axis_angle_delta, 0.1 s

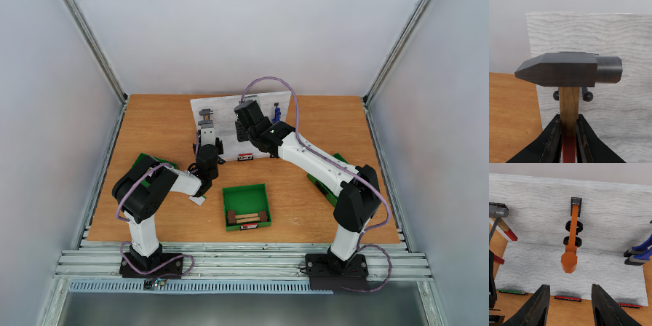R 408 -8 245, 76 18 -62, 22 -98 -1, 34. L 438 139 157, 99 13 -9, 13 -99 2, 12. Camera -156 5 951, 50 0 -86, 0 -100 1

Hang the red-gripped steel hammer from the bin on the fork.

right position: 0.0 0.0 0.0; gripper: 3.6
left position: 0.0 0.0 -0.8; rotation: 0.72 0.70 0.01 2.0; gripper: 0.0
